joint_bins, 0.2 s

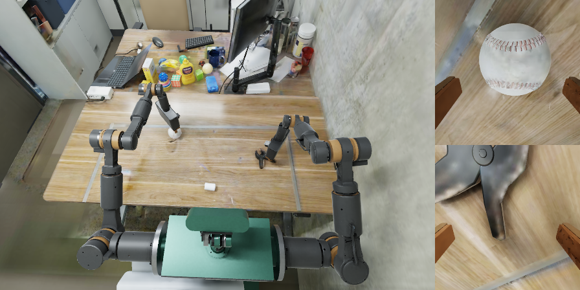R joints 37 98 85 73 11 54 -62, 483 -262 58, 0 0 -100, 85 -53 0, 72. L joints -38 93 91 -49 -3 -79 -131, 618 275 91, 1 0 -100, -77 -64 -1, 72. Camera -95 -14 1099, 51 3 -86, 4 -100 -2

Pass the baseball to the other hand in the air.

127 129 128 127 128 128 127 228 128 128 128 127 128 129 128 255
